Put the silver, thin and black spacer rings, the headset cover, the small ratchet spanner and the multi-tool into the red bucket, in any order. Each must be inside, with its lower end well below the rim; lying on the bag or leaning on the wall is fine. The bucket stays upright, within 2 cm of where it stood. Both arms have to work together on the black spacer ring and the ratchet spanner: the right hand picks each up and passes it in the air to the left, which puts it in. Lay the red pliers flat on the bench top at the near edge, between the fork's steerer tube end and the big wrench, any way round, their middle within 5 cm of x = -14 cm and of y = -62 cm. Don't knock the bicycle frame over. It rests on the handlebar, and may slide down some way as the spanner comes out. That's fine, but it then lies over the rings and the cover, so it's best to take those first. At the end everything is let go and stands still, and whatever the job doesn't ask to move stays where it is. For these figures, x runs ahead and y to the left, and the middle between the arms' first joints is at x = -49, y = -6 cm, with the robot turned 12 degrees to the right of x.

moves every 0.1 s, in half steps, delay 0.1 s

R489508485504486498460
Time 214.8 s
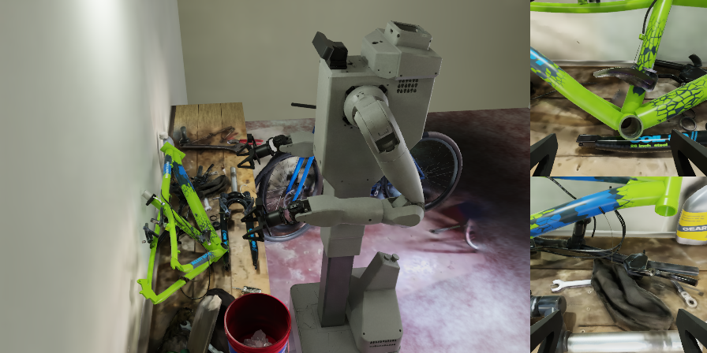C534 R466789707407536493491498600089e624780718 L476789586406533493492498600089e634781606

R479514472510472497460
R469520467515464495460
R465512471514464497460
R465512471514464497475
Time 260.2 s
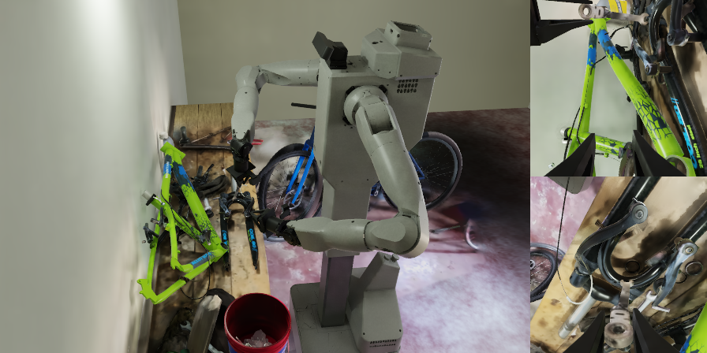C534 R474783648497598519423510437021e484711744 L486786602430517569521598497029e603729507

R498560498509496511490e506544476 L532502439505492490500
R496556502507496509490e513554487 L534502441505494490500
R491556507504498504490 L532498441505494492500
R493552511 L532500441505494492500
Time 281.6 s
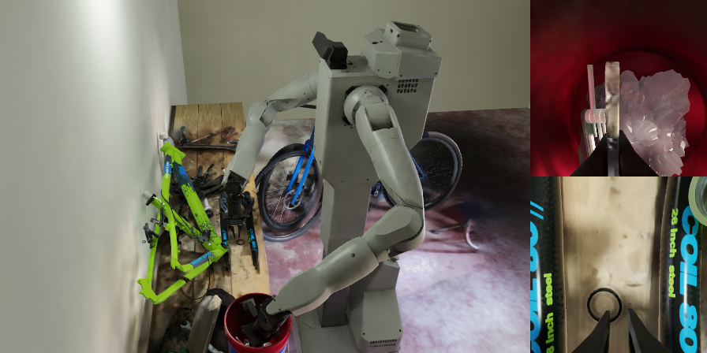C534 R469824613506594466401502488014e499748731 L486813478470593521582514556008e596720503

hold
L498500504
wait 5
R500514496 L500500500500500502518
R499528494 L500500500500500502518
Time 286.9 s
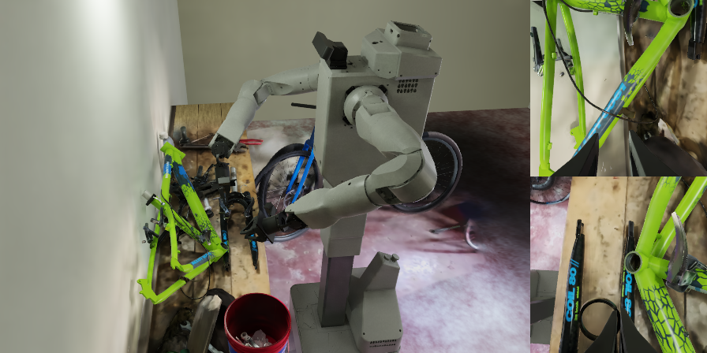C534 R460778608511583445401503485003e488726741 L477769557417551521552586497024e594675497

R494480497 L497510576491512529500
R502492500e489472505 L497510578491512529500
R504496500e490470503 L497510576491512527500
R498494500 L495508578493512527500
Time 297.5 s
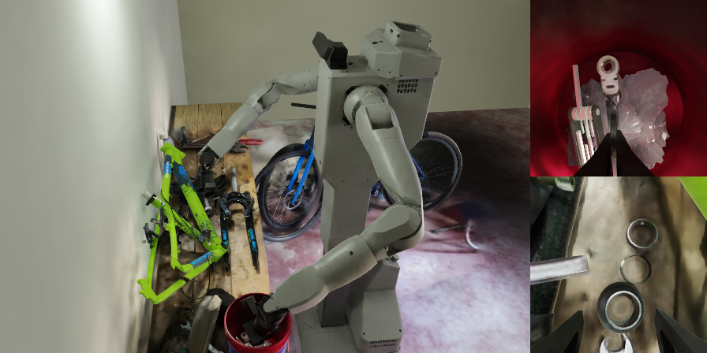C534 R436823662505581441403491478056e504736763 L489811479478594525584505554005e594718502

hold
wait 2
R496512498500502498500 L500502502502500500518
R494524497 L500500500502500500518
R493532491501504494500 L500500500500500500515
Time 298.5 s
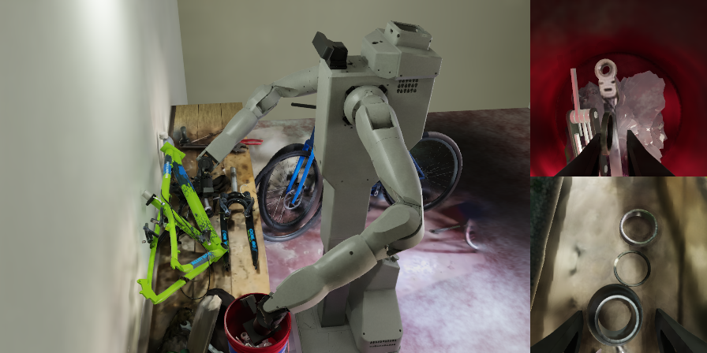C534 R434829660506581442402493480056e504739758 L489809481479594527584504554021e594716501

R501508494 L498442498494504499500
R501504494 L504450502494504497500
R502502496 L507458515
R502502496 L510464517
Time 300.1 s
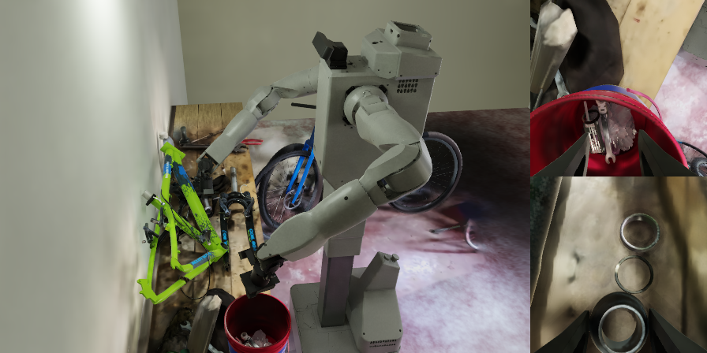C534 R435830659506581442402494480046e504739758 L487775497479594526587506548039e589666497

R502452526494494501490 L488472567503512514500
R500436524492492499490 L491480571504516518500
R502422518490492499490e513482535 L487484569504518522500
R499438510492494501490e511490527 L494490546500512516500
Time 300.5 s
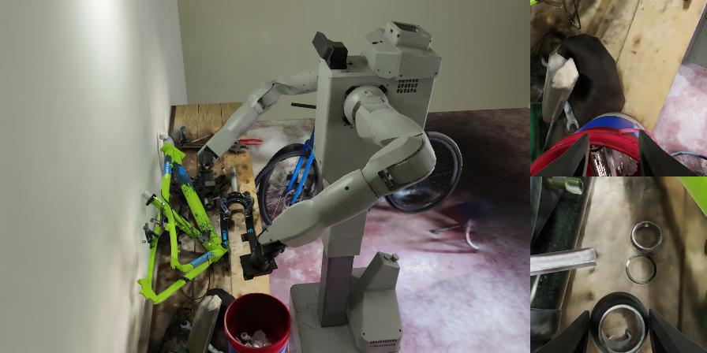C534 R436821662510578438403494477046e505736763 L485771510471591530590515541039e591661498

R505446507494494499490 L494490538501512514500
R522450504495492493490 L494492542500516518500
R522436496493492493490 L494494544500516520500
R515432485492494497490 L492494560502520522500
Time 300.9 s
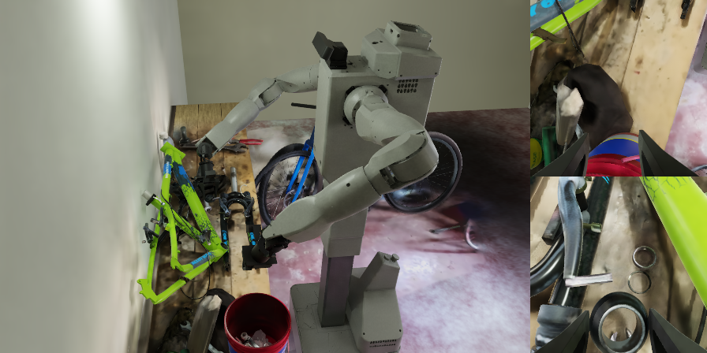C534 R439809662515574434404495472046e506734767 L483770519463587534591526533039e592660499

R515434473494492497490 L491494569502524526500
R530448461494490495490 L489496575501526530500
R533456453494492497490 L493500578503526530500
R537462445494492497490 L493502578503526530500
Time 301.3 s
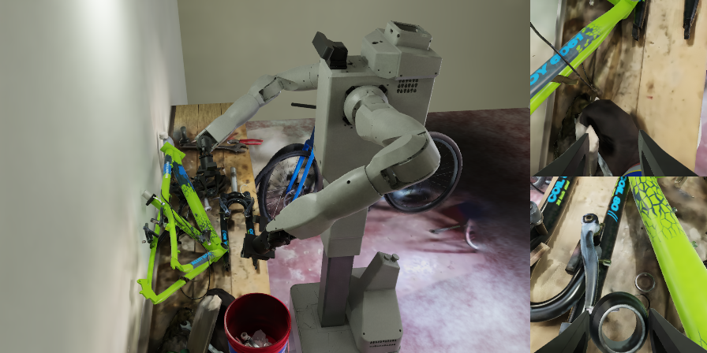C534 R442798657519571432405495469046e505731768 L481769531453579540588543518039e594661498

R540462443496490496490e496512484 L495502578503526528500
R538464443496490496490e494514479 L493502578503526528500
R538466441494490497490 L492504580505526529500
R543476444496490498490 L492506580505524529500
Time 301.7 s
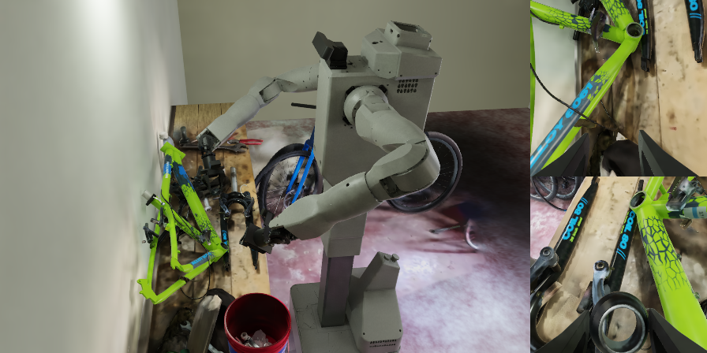C534 R448790646524567430407497464046e504732765 L479769546446568550579561502039e594668497

R543476446498490498490 L492504580505524529500
R541470444496492498490 L494504580503524528500
R540468441496492498490 L493504578503526528500
R538468441494492497490 L492504580505526529500
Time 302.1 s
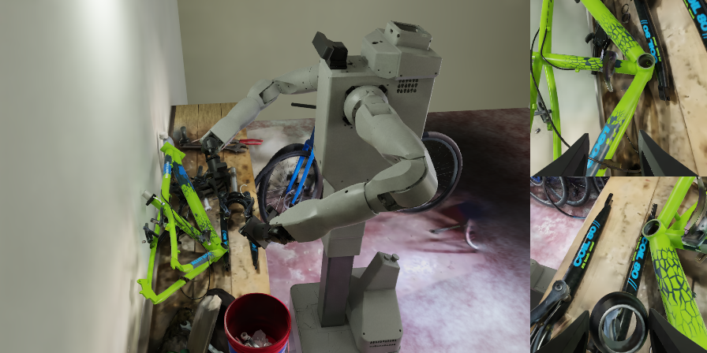C534 R456787636530566431409498459046e502734761 L478769560444556561565576490039e594680496

R536466441494492497490e491516467 L492506580505524529500
R538468441496492498490e491518467 L494508580506522527500
R540470441496490498490 L495506578506522527500
R544476442496490496490 L493502578506522527500
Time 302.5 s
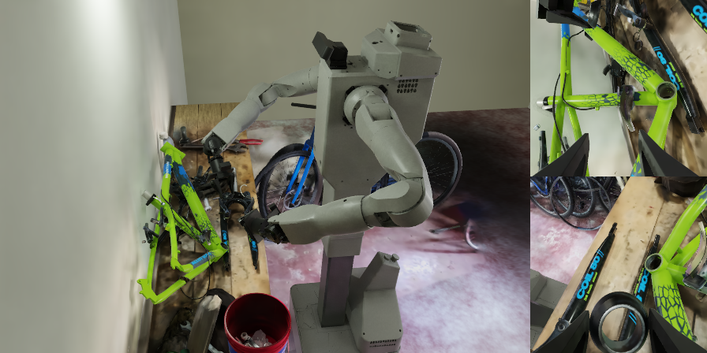C534 R462779625534562429410498456046e500736756 L477770575445544571546587481039e594696497

R543474444496490496490 L493504578506520525500
R527480464498494498490 L487500577504516520500
R513490485 L487498577504514518500
R502496498 L489498571505512515500
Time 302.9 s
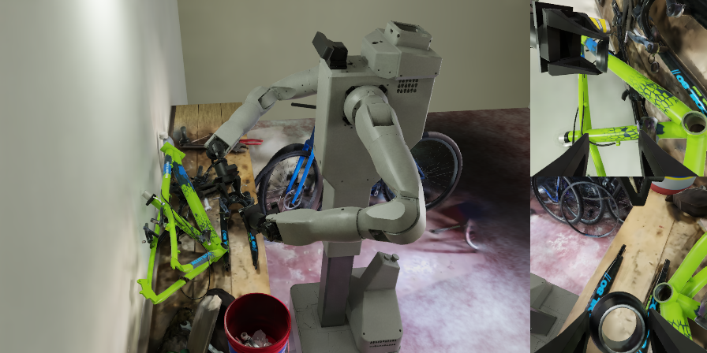C534 R469776616538560430413499451046e498738750 L476772589449535579529593478039e594713500

R500498504 L492498562503508510500
R498498504 L493500550501504506500
R500498504 L495500528
R500498504 L496498524
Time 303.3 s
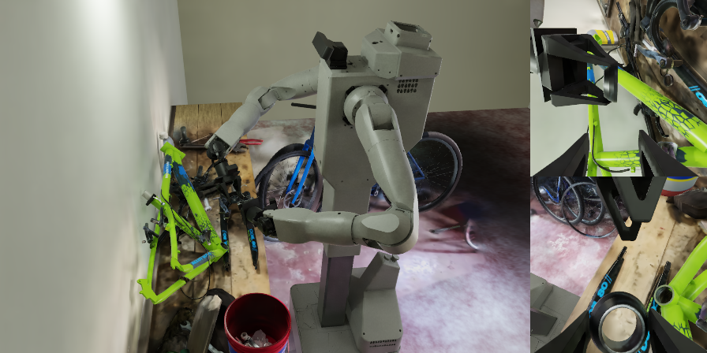C534 R469776615539560430413499451046e498738750 L474772600451530582522595478039e592725504

L496500522500502502500
L496500524
L498498524
L498500520
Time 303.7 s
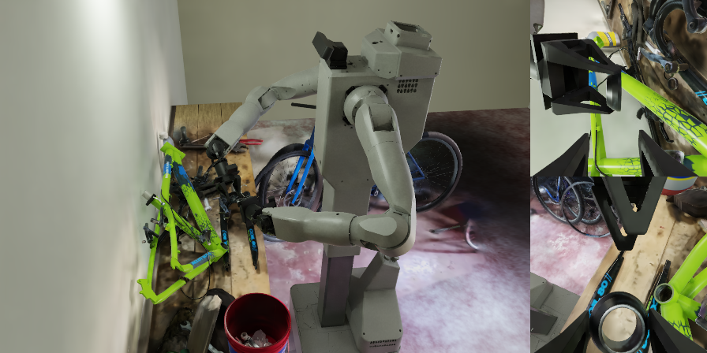C534 R469776616538560430413499451046e498737750 L473772603452530582521595478039e591728506

L498500518500502502500
L496500516
L498500516
L499500510
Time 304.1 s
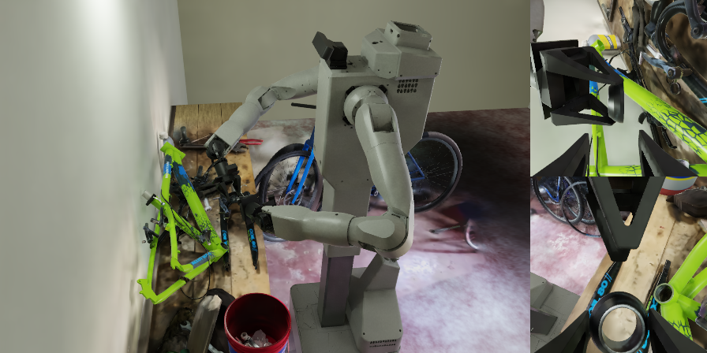C534 R469776616538561430413499451046e498737750 L473772607452530583520595477039e590731507

L499500506
hold
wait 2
L493506515
L485510529
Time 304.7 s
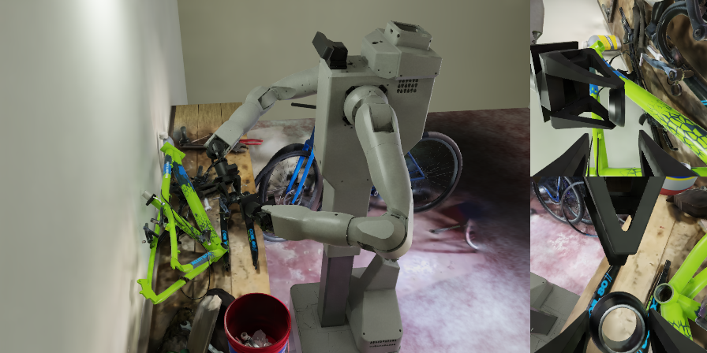C534 R469776616538561430413499451046e498737750 L473772608452530583520595477039e590733508

L478510538
L478508538
L475510534
L477510534
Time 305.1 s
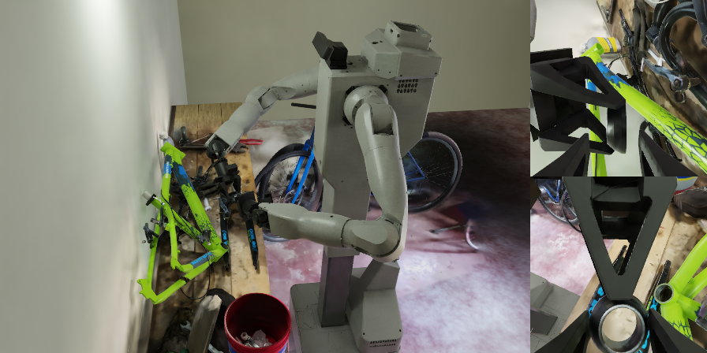C534 R469776616539561430413499451046e498737750 L470775615453530583520595477039e587740512

L486506523502500502461
L493500509502500502461
L498500498500500500475
L498498498500500500485
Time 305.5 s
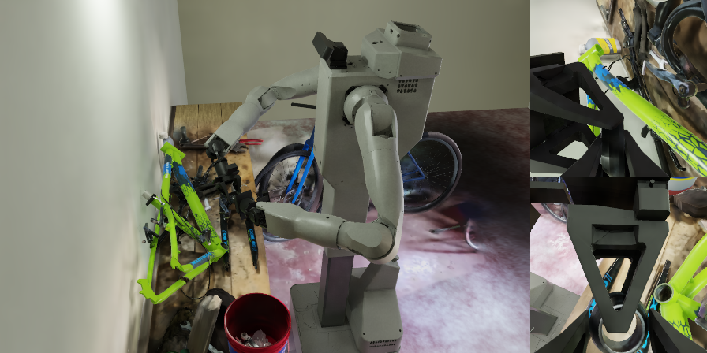C534 R469776616539560430413499451046e498737750 L468776619453530583519595477015e584745516

L498496498500500500485
L498498498500500500485
R500502500500500500514
R500502500500500500512
R490508517500500500509 L510492481
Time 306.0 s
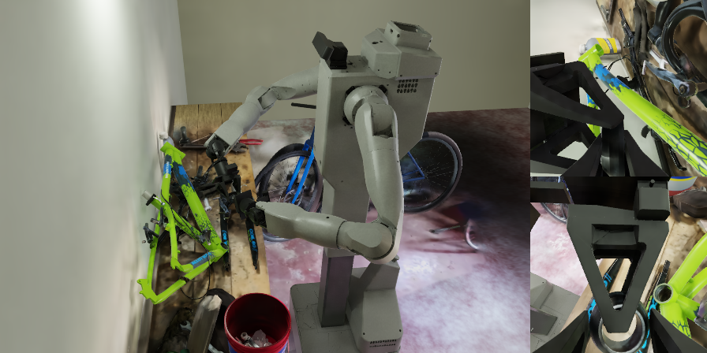C534 R469776616538560430413499451051e498737750 L468776619453530583519595477015e585744515

R481512532 L520486462
R469522551500504500490 L520490438499494494490
R460530562500510498489 L517496427497488486490
R460534566500512496494 L517500423498484482490
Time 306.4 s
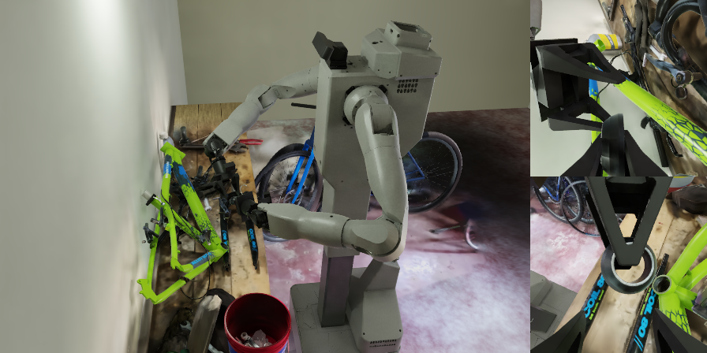C534 R465777621538560430412499452049e499737753 L469773610451530582522595478015e588737510

R464536565501512494500 L519500425496484480490
R464532561499512494500 L519502425496480476490
R462528561498512496500e527514529 L517502425496478474490
R462532563498512496500e528516527 L519500425495476471490
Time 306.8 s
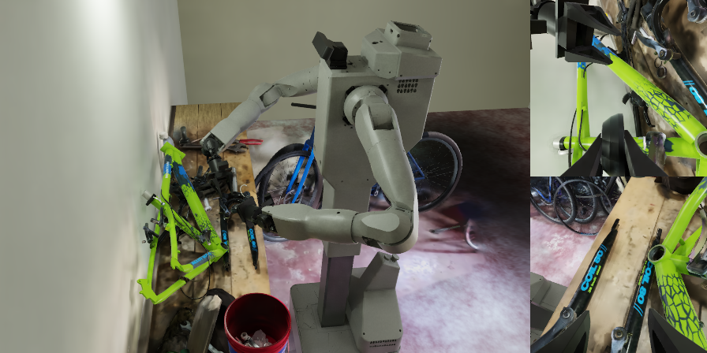C534 R458783633534558426409501459045e504737760 L471771596445538575538591482015e592721503

R466538563500512496500 L519502425495476471490
R468542563501512494500 L519500427495476469490
R466538561501512494500 L517500425495474469490
R464538559501512494500 L517498427495474469490
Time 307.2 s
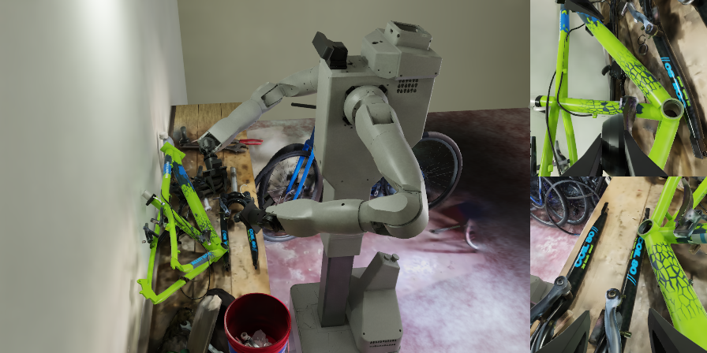C534 R452789644530557423406503466045e508739764 L473770581442550564558581490015e594703498

R462536557498512496500 L517498427495476469490
R463540555498514496500 L517498427495476469490
R465546553498514496500 L515498429495474469490
R465552547498516496500e522526500 L517498429495474469490
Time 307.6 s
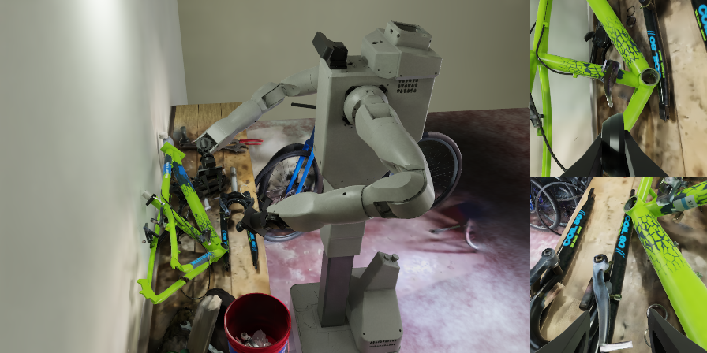C534 R444795654525555421404505473045e510740766 L476769567443563552575566502015e594685496

R466558539496518496500e521530494 L515496431495474469490
R474568522496518496500 L513494429495474469490
R482576504498518496500 L511492429495474469490e493436507
R488574481494516495500 L511494425495474471490e493444507
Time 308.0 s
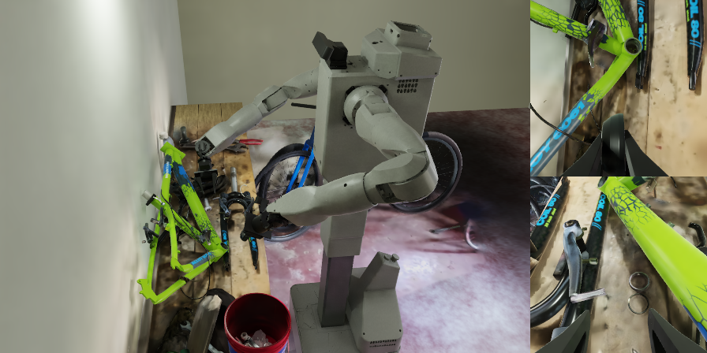C534 R437805662515554417401506486045e514744766 L479768555450576541586548516015e593672497

R489570471494514497500 L513496425495474469490
R489568463494514497500 L519504425497474468490
R490564459492514497500 L511498429499474472490
R497540472494508497500 L509494425496474474490
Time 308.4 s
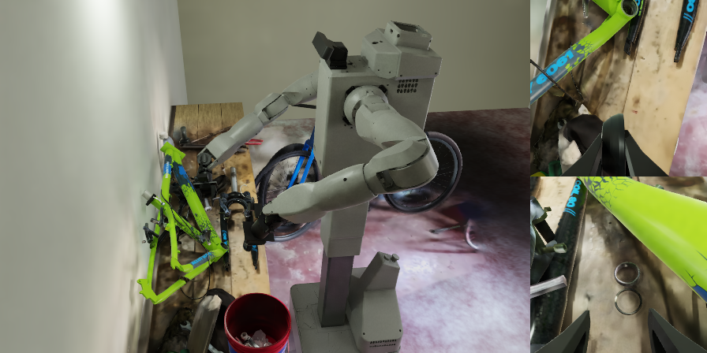C534 R434819657507551414400508496045e515751759 L482768541461586532590529532015e592664498

R503518486 L509494423496476474490
Re507510495 L513498423496480476490
R494496503e504506496 L513502423496482480490
L515506425498486484490
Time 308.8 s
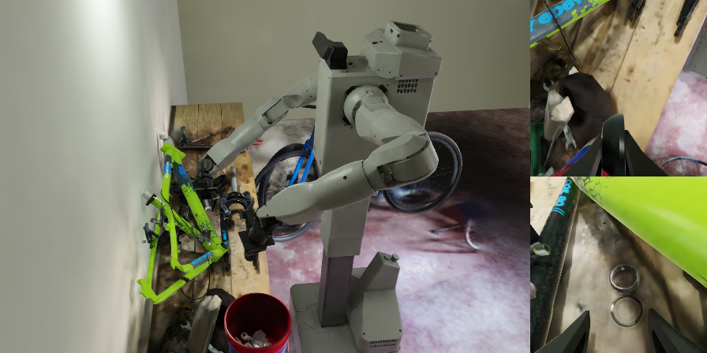C534 R433821654505548412400508499045e515754756 L483766526471593524588515545015e592661498

R508510501 L515506425499488488490
L513506425499492492490
L515510425499496494490
R498496500 L513514425
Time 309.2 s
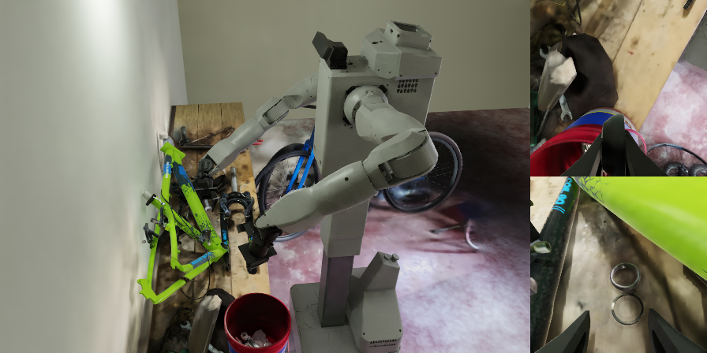C534 R434822654506549413400509498045e516754756 L485766512476595522585510551015e591659499

L515520425
L515530429
L514538435
L513554445
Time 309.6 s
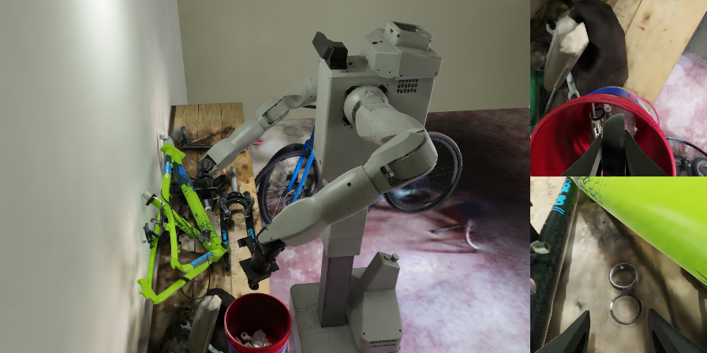C534 R434822655506549413400508498045e516754756 L486768497476595521585510552015e591660499

L515564449
L512572459
L509576467
L508582475
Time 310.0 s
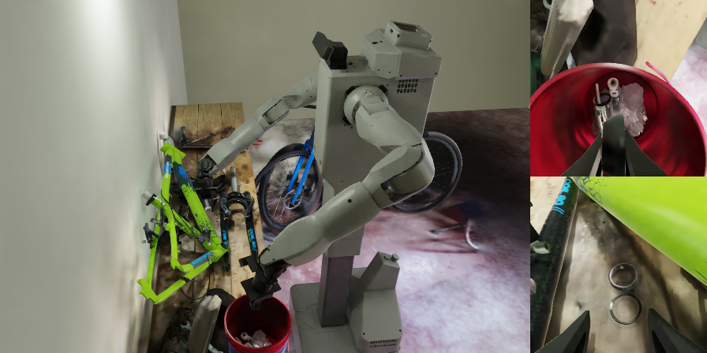C534 R434822655506549413400508498045e516754756 L487778487476595520585510552015e591671497

L510586479
L512590483
L511586487
L511564495
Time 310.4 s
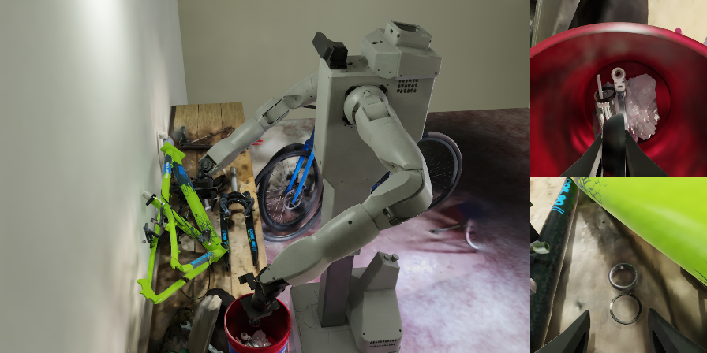C534 R434822655506549413400508498045e516754756 L487791481477595520585510551015e593688496

L506554497
L501542494
L492534495
L498532498
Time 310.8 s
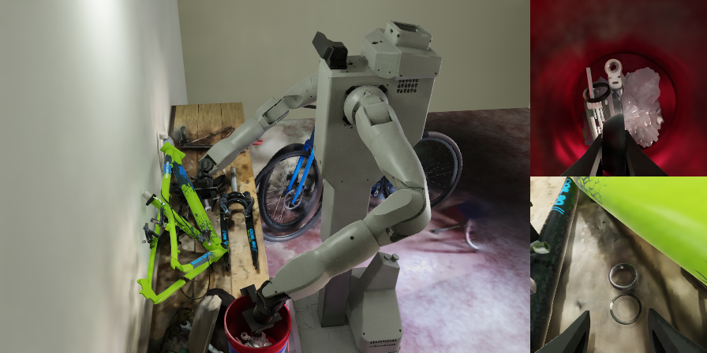C534 R434822655506549413400508498045e516754756 L488800479478595520585509551015e595703498

L500528500
L500522498
L500520500
L502520500
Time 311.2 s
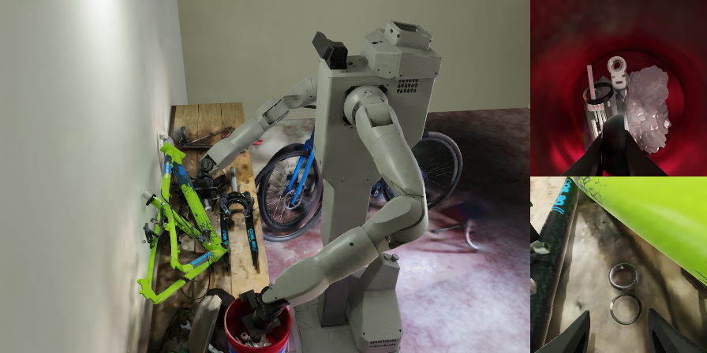C534 R434822655506549413400508498045e516754756 L487804478477595521585509552015e594709499

L504522500
L504522500
L502516502
L502510502
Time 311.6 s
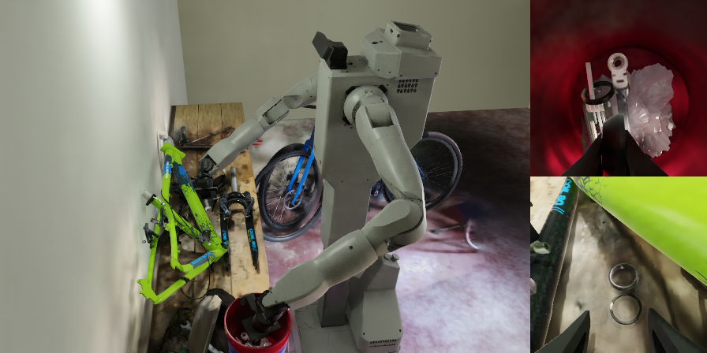C534 R434822655506549413400508498045e516754756 L487807478477595521585509552015e594712500

L502506502
L504504502
L504506502
L504506502
L504506502
